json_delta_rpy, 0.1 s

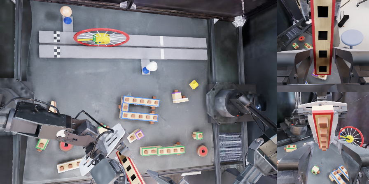R -208 35 327, 70 71 -8, 71 -66 24, 42. L -160 76 294, -53 -73 -43, -70 67 -26, 31. Camera -4 197 870, 7 -27 -96, -2 -96 27

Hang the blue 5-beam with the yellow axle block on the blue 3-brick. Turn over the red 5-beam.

{"right": {"grip": 0.67}, "left": {"grip": 0.00}}
